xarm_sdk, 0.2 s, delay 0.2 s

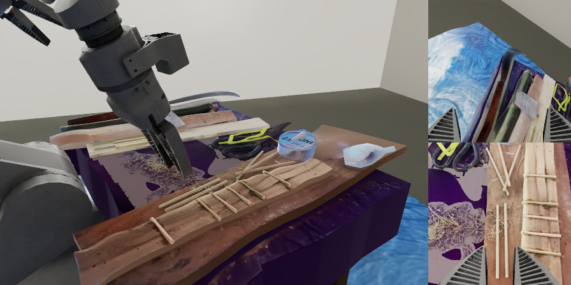R 443 -227 78, 40 6 -91, 17 -99 0, 38. L 355 280 251, 77 2 -64, 33 -87 37, 119. Camera 228 -706 348, 47 78 -40, 86 -52 0
right.set_servo_cartesian([442.6, -226.9, 78.0, 179.7, -24.2, 9.6])
right.set_gripper_position(270)
left.set_servo_cartesian([354.9, 279.6, 251.0, 150.0, -42.2, 42.1])
left.set_gripper_position(844)

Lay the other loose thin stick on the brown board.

right.set_servo_cartesian([436.4, -224.7, 145.5, 180.3, -24.8, 10.0])
right.set_gripper_position(280)
